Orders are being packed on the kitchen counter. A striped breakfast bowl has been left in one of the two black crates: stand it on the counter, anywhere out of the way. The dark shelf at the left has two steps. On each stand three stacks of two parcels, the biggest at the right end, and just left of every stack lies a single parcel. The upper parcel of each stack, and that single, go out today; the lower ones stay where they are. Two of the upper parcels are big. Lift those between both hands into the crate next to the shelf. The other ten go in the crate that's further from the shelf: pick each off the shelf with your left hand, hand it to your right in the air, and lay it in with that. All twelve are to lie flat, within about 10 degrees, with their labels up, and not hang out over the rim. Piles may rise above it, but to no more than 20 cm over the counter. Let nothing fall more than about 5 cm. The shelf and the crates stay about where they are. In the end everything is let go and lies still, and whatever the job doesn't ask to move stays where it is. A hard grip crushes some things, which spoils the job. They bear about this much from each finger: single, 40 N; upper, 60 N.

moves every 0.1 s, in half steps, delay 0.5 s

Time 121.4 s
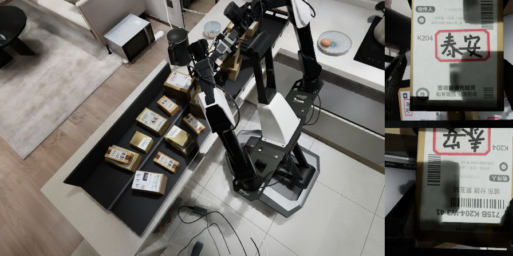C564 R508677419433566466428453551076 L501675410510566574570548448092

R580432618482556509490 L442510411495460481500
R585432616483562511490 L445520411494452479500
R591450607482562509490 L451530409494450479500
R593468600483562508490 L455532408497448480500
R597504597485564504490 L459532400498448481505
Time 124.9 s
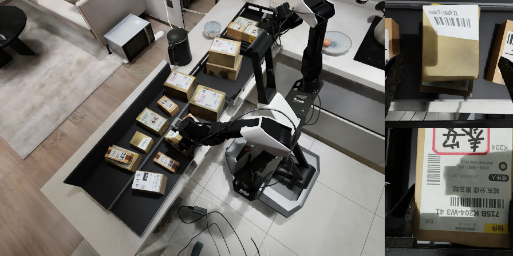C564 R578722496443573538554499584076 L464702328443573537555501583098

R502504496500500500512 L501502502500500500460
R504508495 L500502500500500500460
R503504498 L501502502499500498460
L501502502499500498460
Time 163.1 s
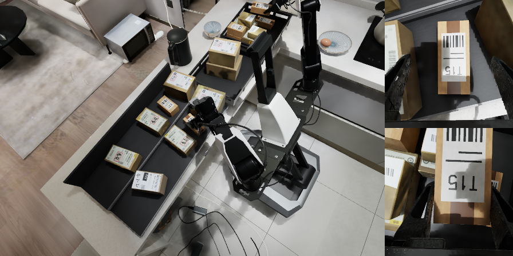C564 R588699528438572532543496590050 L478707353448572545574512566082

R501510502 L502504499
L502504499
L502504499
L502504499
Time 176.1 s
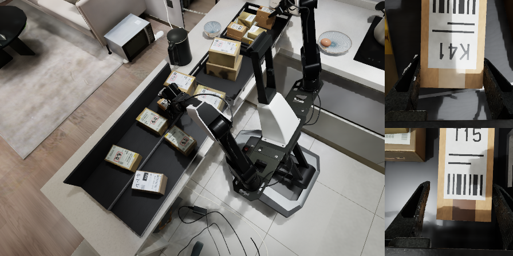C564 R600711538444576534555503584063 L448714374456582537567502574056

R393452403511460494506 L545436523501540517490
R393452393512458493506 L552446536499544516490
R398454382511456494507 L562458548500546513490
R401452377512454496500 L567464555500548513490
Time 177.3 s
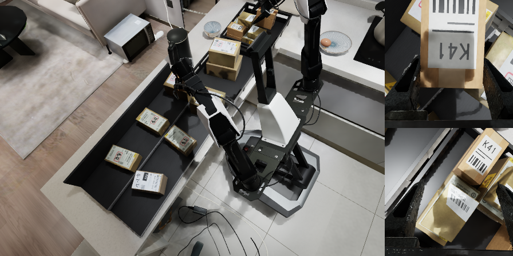C564 R560687494437577508496486599076 L471682389473574562596527509056

R418456372514446515500 L561476534504540512490
R420462368514446515500 L555478536504534512490
R426470363511450514500 L552484538504528509490
R432474364512454516500 L551486541505522506490
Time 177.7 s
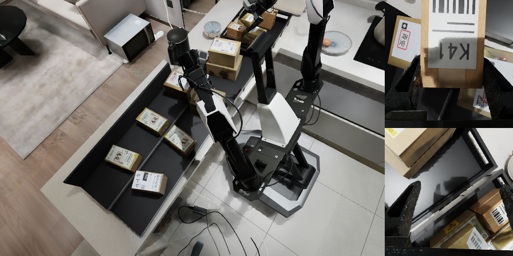C564 R543679471435575493465478591083 L483679396487573567590537477056

R445482378510462513500 L538490534504512505490
R453486392504470509500 L529494528501506502490
R464496422504482505500 L515496516
R470506445501490502500 L508494507
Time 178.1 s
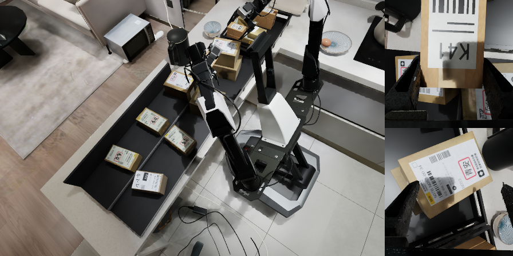C564 R527668443432569476438462568085 L495675404501571570576546453056

R484508472 L503494500
R494506489 L503492500
L500492500
L500494500
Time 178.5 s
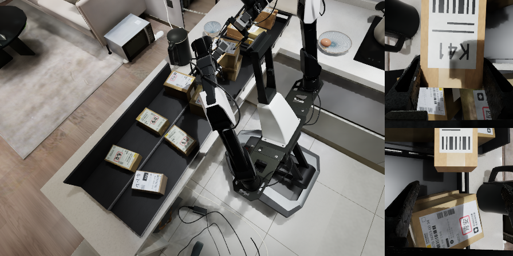C564 R518664425432565467430454554085 L501675409503571570572547449056

L500496500
hold
R486514498
R474526495
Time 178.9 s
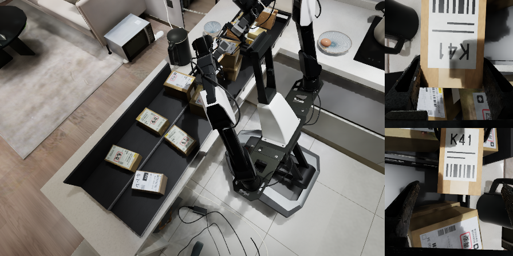C564 R516665420433566465428454551085 L501675409503571570572547449056

R466542495
R463558498500502497500
R472554503500502497481
R482542506500500497481
R492522506502500499460
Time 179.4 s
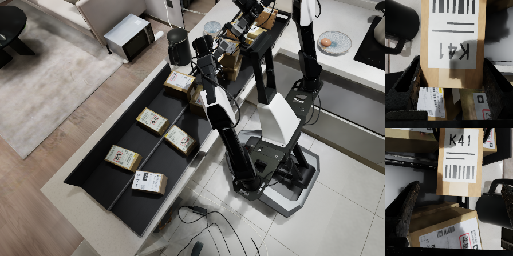C564 R514665420432564465429452552085 L501674409503571570572547449056

R496508505500500500460
R500502503500500500460
R501502504500500500460
R501502504500500500460
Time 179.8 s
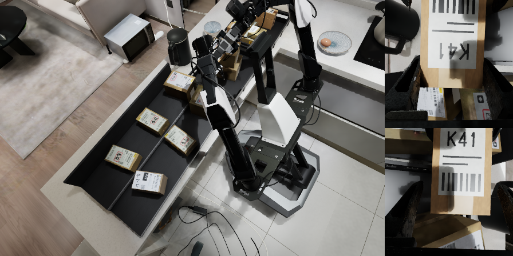C564 R508674419432565466429454553068 L501674409503571570572547449056

R501502504 L500500500501500502516
R500502503 L500500500501500502516
L500496500502500499513
hold
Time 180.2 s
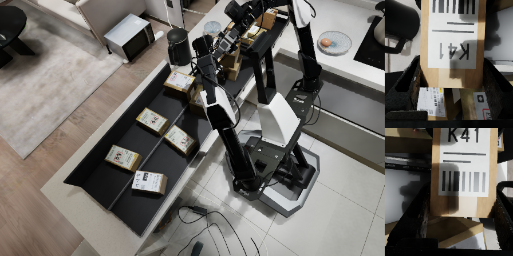C564 R508675419432565466429454553056 L501674409503571570572547449056

L500506500
L501504502
L501504502
R509500521500504500490 L492500489
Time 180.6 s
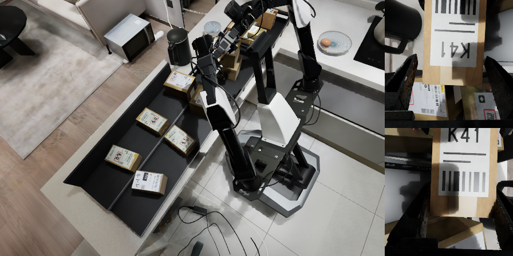C564 R508675420432565466429454553056 L501673409503570571572548450070

R519500541499506498490 L483494475
R527500582494522495490 L468488451
R532494611488538494490 L456484435
R534490627484550495490 L449482426
R533490626482556496490 L450484425
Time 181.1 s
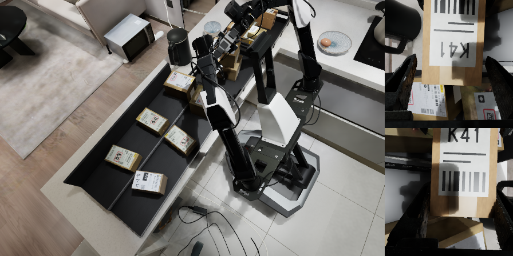C564 R508676421433566466429454553056 L502673409504570571572548449071

R535490622483558498490 L459488433
R538490617483556498490 L466492443
R547496615484556499490 L479494459
R554502617484558499490 L483496468
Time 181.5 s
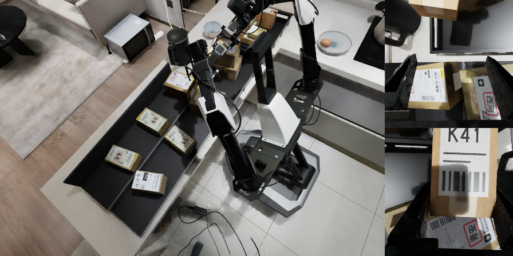C564 R513678439430567475440464571056 L495671399505570571571548449071

R567518618486558498490 L492498483
R569526621488556497490 L496500491
R572532618486558495490
R570532618486558495490
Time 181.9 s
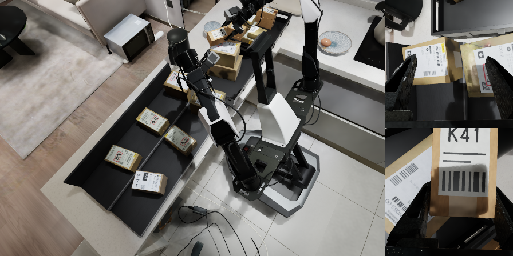C564 R519678459427568492468476591056 L489669389504570571572548449071

R569536611485556496490
R567540608486554498490
R558550586489544498490
R549554568492534499490
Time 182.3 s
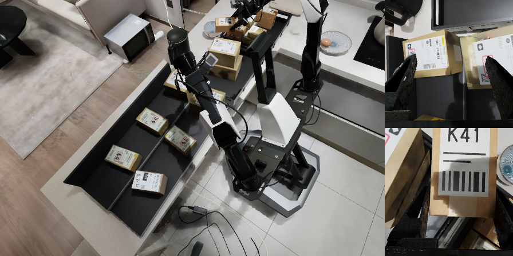C564 R533683485431570516512489599056 L488668386503570571572548449071

R532548539494520499490
R517542519497510500490
R508524507
R502510503
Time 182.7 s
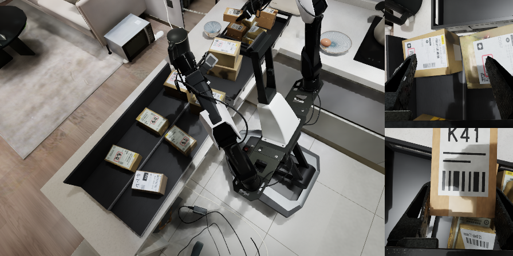C564 R545690505440573533546497589056 L488668386503570571572548449071

hold
R500496503
hold
hold
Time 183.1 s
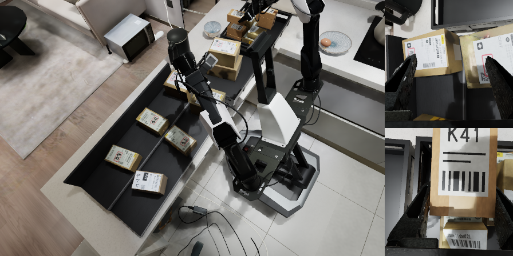C564 R550699510444575535554500584056 L488668386503570571572548449071

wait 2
R498524501499502498490
R498548501
R500560497
R502560493
R501534494496500498515
R499516496496500498515
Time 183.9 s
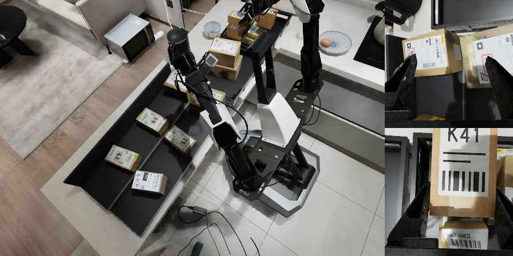C564 R550699510444575537555500584056 L488668386503570571572548449071

R498506497499500498512
R498502497
R499502496
R499504496
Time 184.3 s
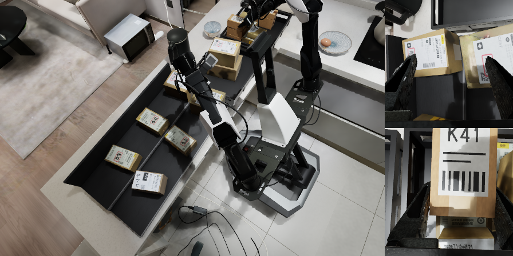C564 R550708511445575536556500583057 L488668386503570571572548449071

R498502497
R499480498
R500458500
R501426502
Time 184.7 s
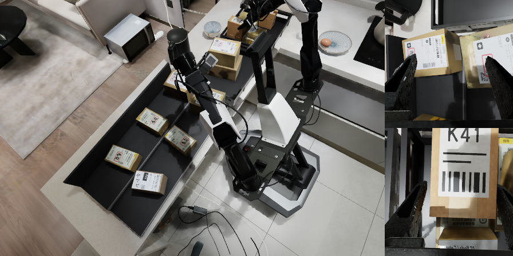C564 R550708511445575537556500583069 L488668386503570571572548449071

R501404502
R510402497
R520410490
R523434487
R517450489
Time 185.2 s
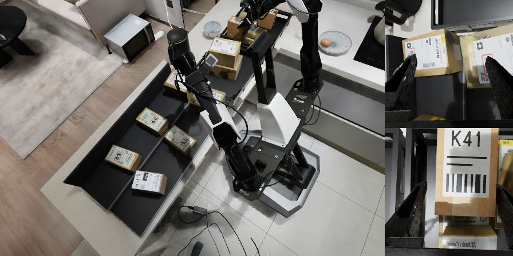C564 R550704510446577535556501583069 L488668386503570571572548449071

R510472493
R504488499
R503496500
hold
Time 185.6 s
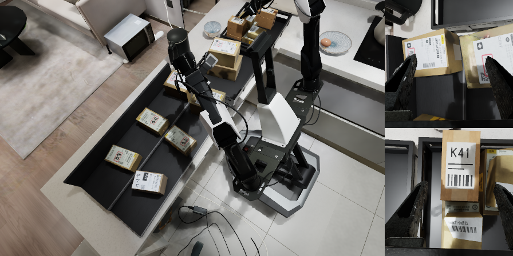C564 R552687508446576536556501583069 L488668386503570571572548449071

hold
hold
hold
hold
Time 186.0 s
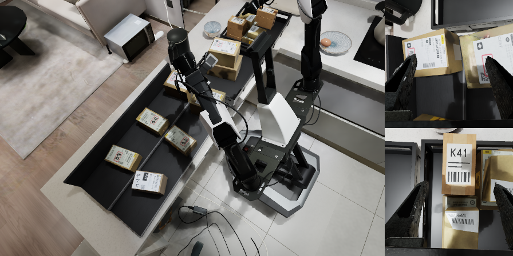C564 R553684508446576536556500583069 L488668386503570571572548449071

hold
hold
hold
hold
hold
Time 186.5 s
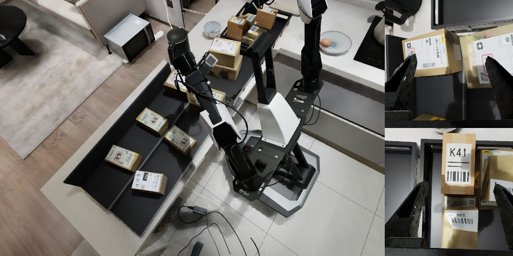C564 R554683508446576536556500583069 L488668386503570571572548449071

hold
hold
hold
hold
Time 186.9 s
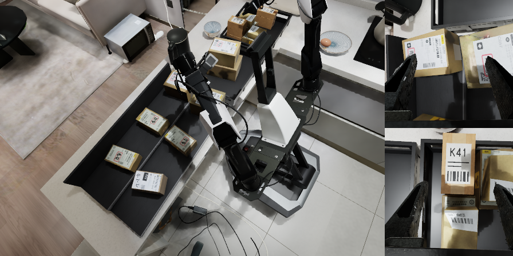C564 R554683508446576536556500583069 L488668386503570571572548449071

done
